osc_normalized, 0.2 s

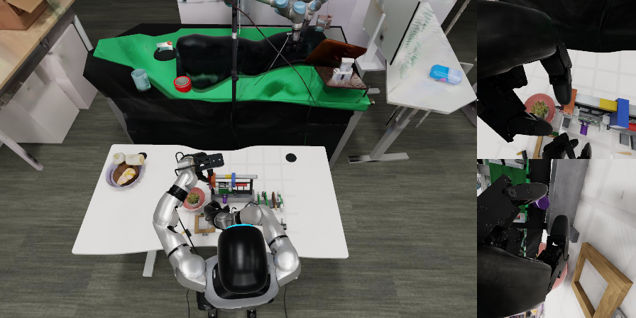R 326 49 69, 71 -51 -49, 11 76 -64, 32, tips -9 67 128, 0 108 126, -44 50 62. L 371 96 276, -38 -34 -86, -90 35 26, 29, tips -15 -68 126, -14 -107 125, -52 -47 58. Camera -146 11 1138, 57 -3 -82, -7 -100 -1

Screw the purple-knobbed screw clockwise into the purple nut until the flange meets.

[0.051, -0.008, 0.004, -0.032, -0.002, -0.011, 0.26, 0.000, 0.000, 0.000, 0.000, 0.000, 0.000, 0.000, 0.000, 0.000, 0.000, 0.000, 0.000, 0.000, 0.000, 0.000, 0.32, 0.000, 0.000, 0.000, 0.000, 0.000, 0.000, 0.000, 0.000, 0.000]
